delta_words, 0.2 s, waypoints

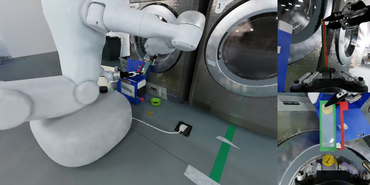R 93 297 1101, 3 48 88, -88 -41 25, 27. L 29 418 1086, 98 -13 -12, -15 -26 -95, 13. Camera 728, 0 49 87, 100 0 0

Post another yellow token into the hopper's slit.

R left 3 down 5 near 1 tipnear 1 close 6 L right 0 tipaway 0 close 13
